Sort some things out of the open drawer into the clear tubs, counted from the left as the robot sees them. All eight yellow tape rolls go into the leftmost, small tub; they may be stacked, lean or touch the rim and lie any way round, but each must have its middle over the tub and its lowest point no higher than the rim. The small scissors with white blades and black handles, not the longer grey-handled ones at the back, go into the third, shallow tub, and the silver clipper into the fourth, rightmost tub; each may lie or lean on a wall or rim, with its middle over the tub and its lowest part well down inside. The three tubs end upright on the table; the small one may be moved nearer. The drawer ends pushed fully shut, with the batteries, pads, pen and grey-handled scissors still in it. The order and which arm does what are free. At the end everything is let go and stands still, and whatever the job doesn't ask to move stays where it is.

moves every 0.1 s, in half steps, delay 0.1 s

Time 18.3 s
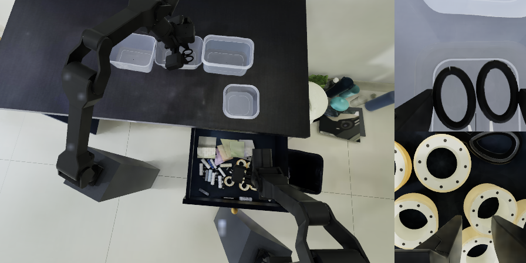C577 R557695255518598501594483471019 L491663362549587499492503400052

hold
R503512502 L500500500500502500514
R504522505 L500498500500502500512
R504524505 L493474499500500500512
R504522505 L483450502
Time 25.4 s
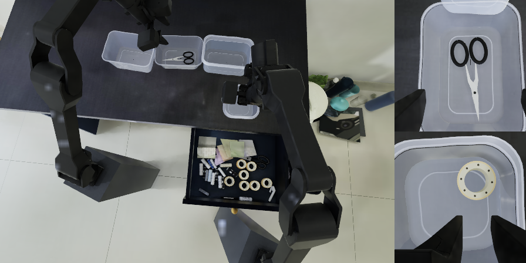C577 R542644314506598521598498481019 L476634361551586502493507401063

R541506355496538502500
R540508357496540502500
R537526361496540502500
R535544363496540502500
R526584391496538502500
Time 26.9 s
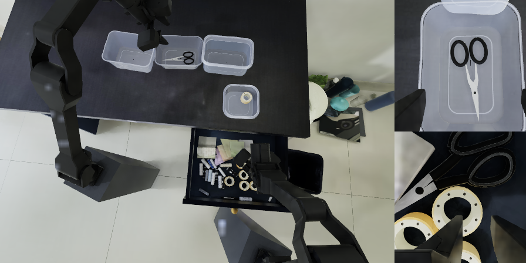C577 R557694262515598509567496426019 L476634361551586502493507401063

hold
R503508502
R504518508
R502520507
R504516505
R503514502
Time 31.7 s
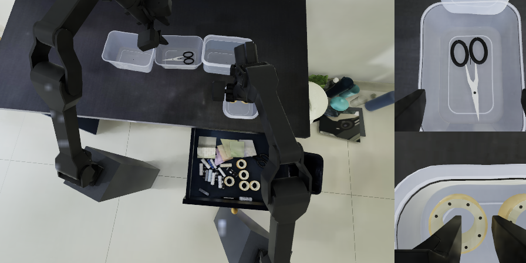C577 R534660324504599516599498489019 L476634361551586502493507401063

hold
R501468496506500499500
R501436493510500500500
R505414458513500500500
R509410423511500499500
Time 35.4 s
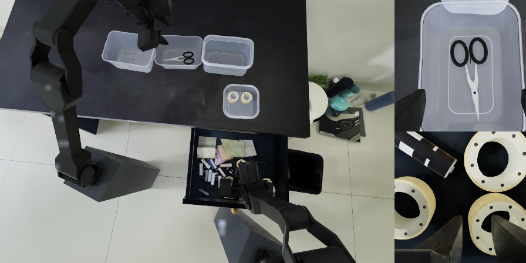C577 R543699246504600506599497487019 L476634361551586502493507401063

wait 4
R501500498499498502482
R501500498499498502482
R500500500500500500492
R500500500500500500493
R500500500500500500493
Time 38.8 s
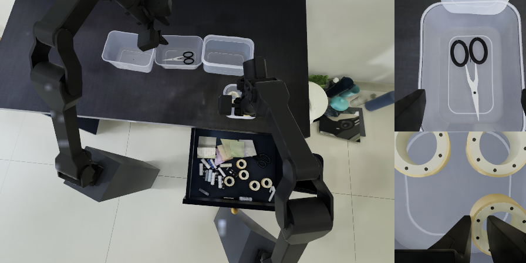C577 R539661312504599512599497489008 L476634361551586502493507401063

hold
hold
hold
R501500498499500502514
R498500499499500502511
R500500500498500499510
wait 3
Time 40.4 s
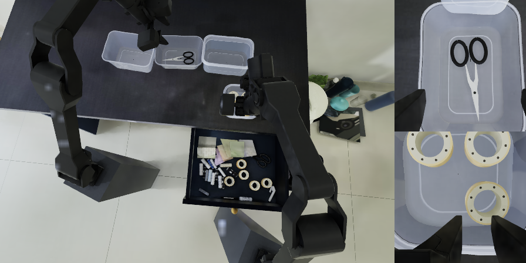C577 R539648308504598517599498489019 L476634361551586502493507401063

R528480372496502499500
R532508360490502500500
R531512362490500500500
R529534371492502501500
R524558374492502501500
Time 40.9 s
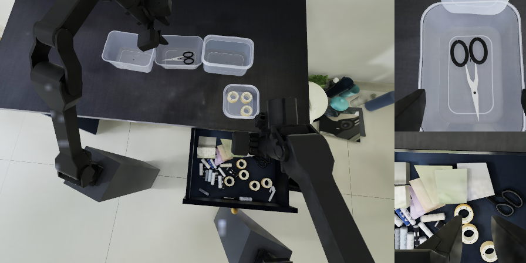C577 R546643279504599514599497488019 L476634361551586502493507401063

R516592404492500501500
R510616432492500501500
R503632460494500501500
R499638472494502501500
R498628486
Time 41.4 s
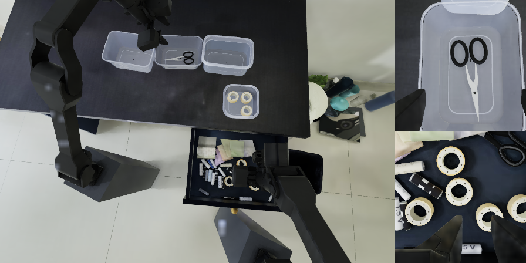C577 R549670256504600506599497488019 L476634361551586502493507401063

R499616494
R499586502
R502562504
R499530504
R500510500
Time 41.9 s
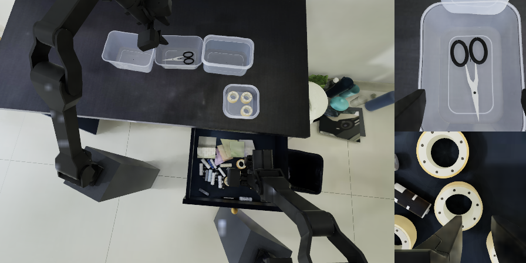C577 R549693255503600505599497487019 L476634361551586502493507401063

hold
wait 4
R500510503
R500520503
R502522504
R502518501
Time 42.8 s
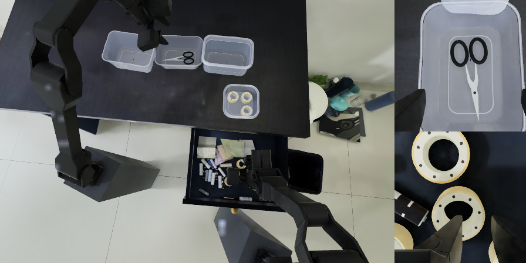C577 R549696256503600505599497487019 L476634361551586502493507401063

R500516503
R499516502
R502510501
hold
hold
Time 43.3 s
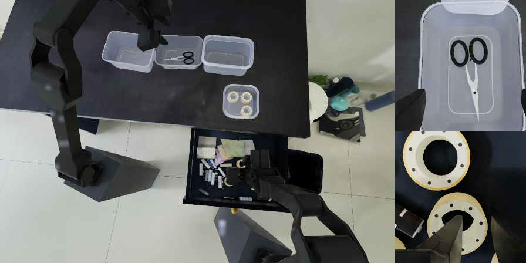C577 R550699256503600505599497487019 L476634361551586502493507401063

hold
hold
R498500499498500499482
R500500500498500499482
R500500500500500500492
R500500500500500500492
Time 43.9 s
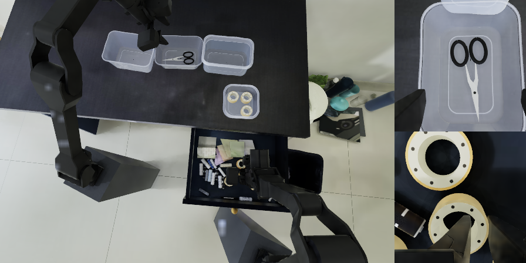C577 R549699256503600505599497487009 L476634361551586502493507401063

R500500497498500499492
R501470496
R501442493
R500402500503500500492
R499374507504498501492
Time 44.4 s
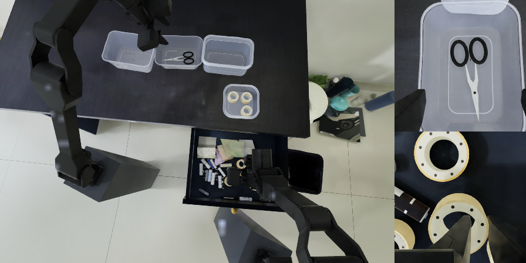C577 R549691256504600505599497487009 L476634361551586502493507401063

R499358517508498499492
R499360517508500499492
R494364534508500499492
R490366545510498500492
R474390576511498499492
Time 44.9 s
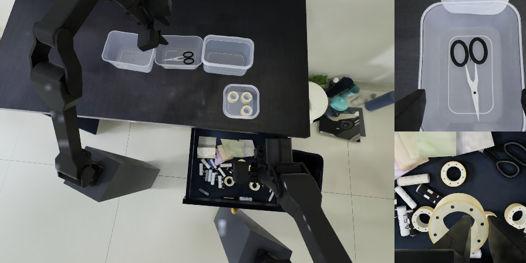C577 R549661260504599510599497488009 L476634361551586502493507401063

R461414599511500499492
R448452619511500499492
R446480625510500500492
R445500627507498501492
R446504628506498499492
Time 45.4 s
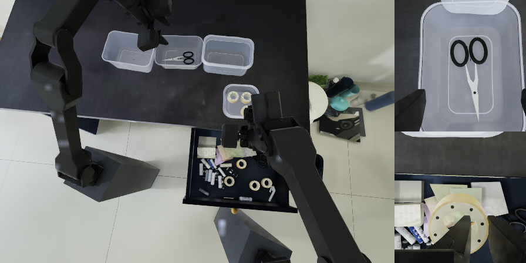C577 R538643289505598520599498489009 L476634361551586502493507401063

R469520615496500499492
R489534603487500500492
R501552561484500501492
R500564526487500500492
R496558505494500501492
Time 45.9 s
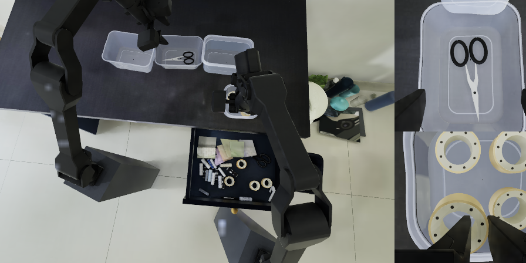C577 R533651312505599514599497489009 L476634361551586502493507401063

R499546502
R500524500
R500506500
hold
hold
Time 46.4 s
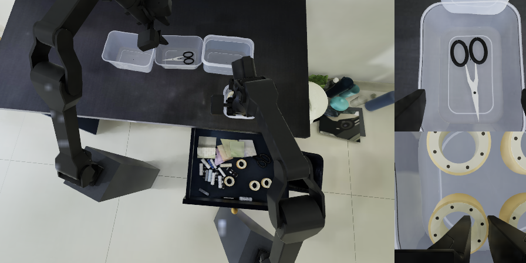C577 R533660312505599511599496489009 L476634361551586502493507401063

hold
R497500500498500499514
R497500500498500499511
R500500500500500500510
R500500500499500502495
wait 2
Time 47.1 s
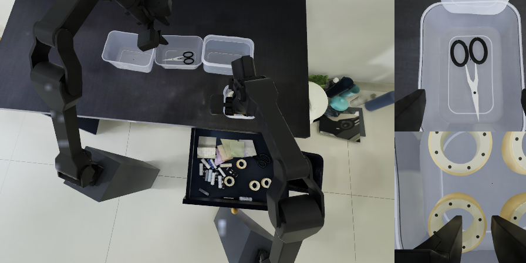C577 R533660312505599511599497489019 L476634361551586502493507401063

hold
hold
R500472497506500499500
R499444494511500499500
R507416468514500498500
R517404442514500498500
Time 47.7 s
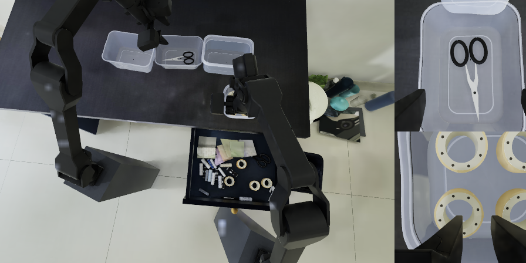C577 R533653311505599515599497489019 L476634361551586502493507401063

R532440403504500498500
R542480381497502498500
R547504367490502497500
R544502367491500498500
R545504370492500497500
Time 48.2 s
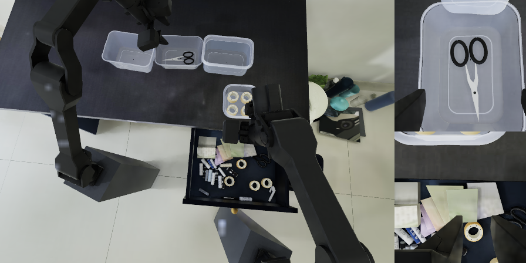C577 R541642284507599516599495488019 L476634361551586502493507401063

R543512369492500497500
R539538378492502497500
R535564386491502498500
R526596414491502498500
R514616440494500498500
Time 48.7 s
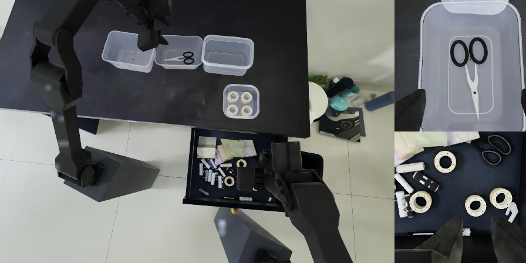C577 R551651254509599508599492487019 L476634361551586502493507401063

R504630462495500496500
R501634476496500499500
R501624488
R504612495498502499500
R504584501
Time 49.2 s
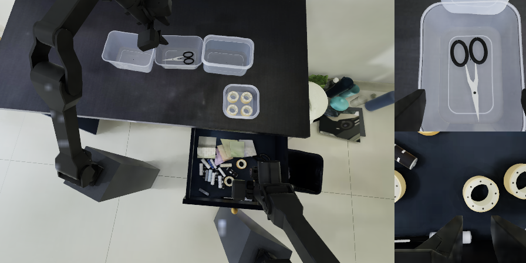C577 R552683246510599505599490488019 L476634361551586502493507401063

R504560505
R502530504
R501510498
hold
hold
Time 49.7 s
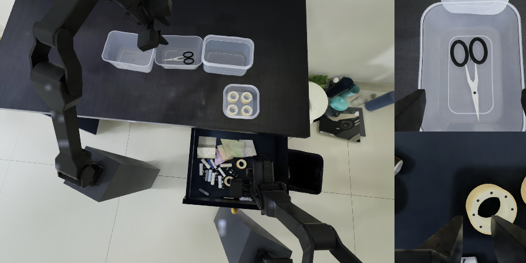C577 R553693246511599504599490487019 L476634361551586502493507401063

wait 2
R502510504
R504522505
R502524507
R502520504
R502516504
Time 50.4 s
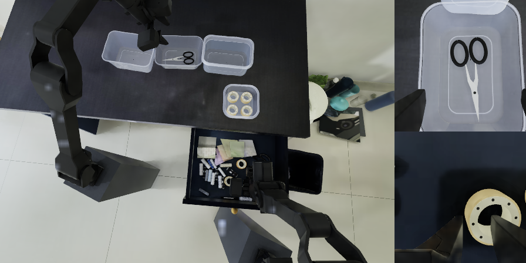C577 R553696246511599504599490487019 L476634361551586502493507401063

R500516503
R500510503
R500504500
hold
hold
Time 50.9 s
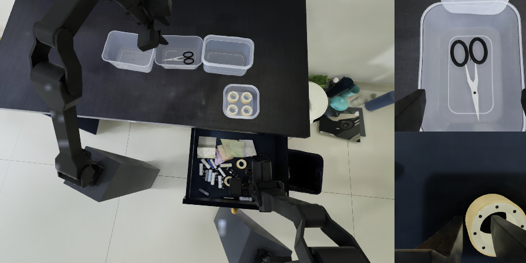C577 R554699247511599504599490487019 L476634361551586502493507401063

R499500502502500501482
R500500500502500501482
R500500500500498500493
R500500500500500500493
R499500502500500500493
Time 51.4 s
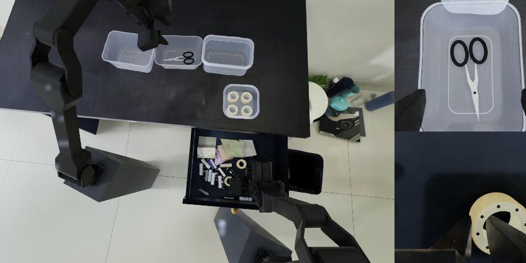C577 R554699247511599505599490487008 L476634361551586502493507401063

R498472496
R496442495
R497402500503500502493
R498378506506500502493
R501364516509498502493
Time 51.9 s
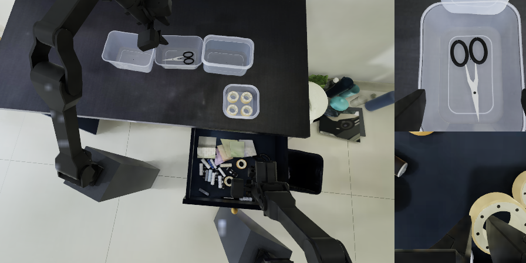C577 R553689246510599505599490488008 L476634361551586502493507401063

R499362517509498502493
R497364533509498502493
R494368544508500503493
R485390575510500503493
R480410598510498503493
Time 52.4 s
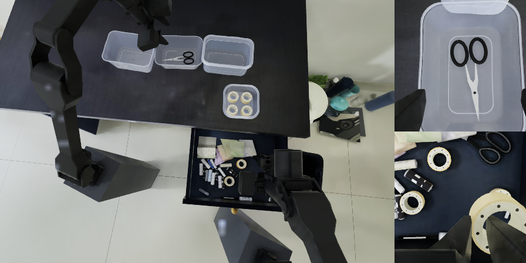C577 R552652255508599513599493488008 L476634361551586502493507401063

R473446620508498503493
R471472629508500503493
R467492634506500502493
R468498637506500502493
R468498637507498501493
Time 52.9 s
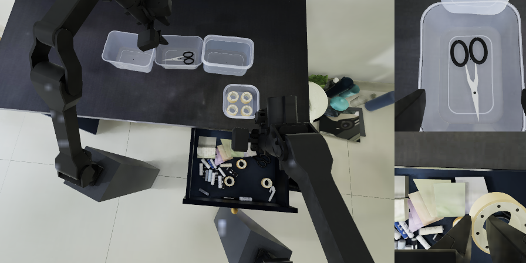C577 R545643286506598519599496489008 L476634361551586502493507401063

R468500637506498502493
R475506630
R481514622
R493534594498500503493
R500550568495500504493
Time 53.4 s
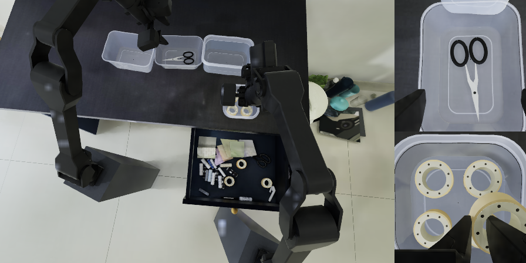C577 R539646318505598522599498489008 L476634361551586502493507401063

R504550534492500501493
R500540510492500501493
R500522500
R500508500
hold
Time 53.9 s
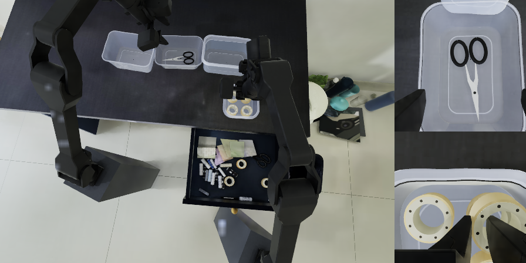C577 R540655324503599517599499489008 L476634361551586502493507401063

hold
R500502500500500500514
R500500500500500500511
R500502500500500500511
hold
hold
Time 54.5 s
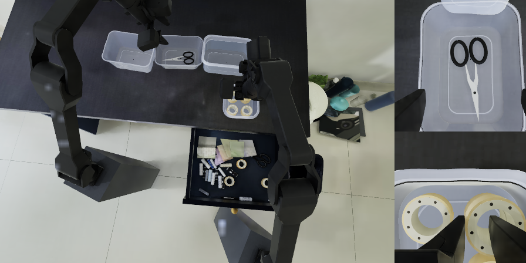C577 R540656324503599516599499489017 L476634361551586502493507401063

hold
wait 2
R499470494507500498500
R501442488514500498500
R516434447512502497500
R531442408505506494500
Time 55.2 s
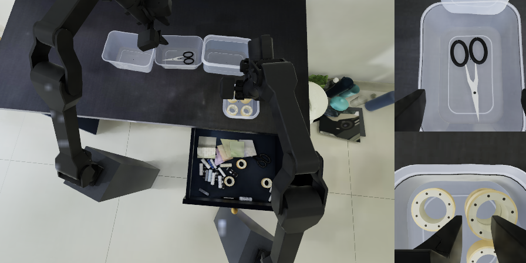C577 R540651323504598520599498489019 L476634361551586502493507401063

R543470379495510494500
R548492370489510494500
R550504364485510493500
R550502364486508492500
R548504366488510493500
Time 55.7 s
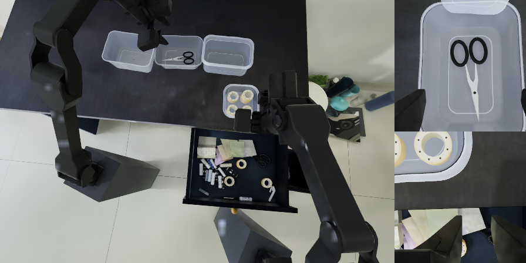C577 R551643291511598515598492482019 L476634361551586502493507401063

R548512366485510493500
R544538372485510493500
R540560379485510491500
R528596408486510492500
R519618436488508493500
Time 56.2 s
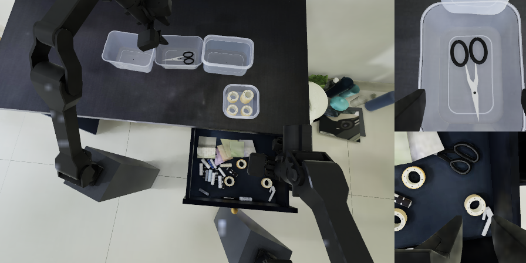C577 R560649262517599503596484476019 L476634361551586502493507401063

R508634461489508494500
R502638474491508495500
R505628484492506497500
R509616489495504496500
R512586494
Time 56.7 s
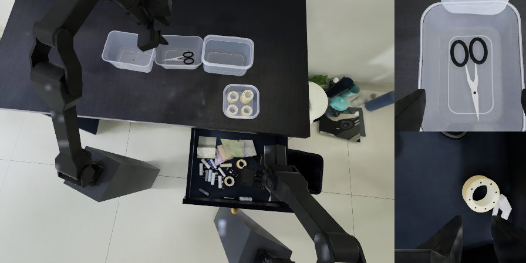C577 R563684251521597492593477472019 L476634361551586502493507401063

R511560499
R506530502
R502510497
hold
hold
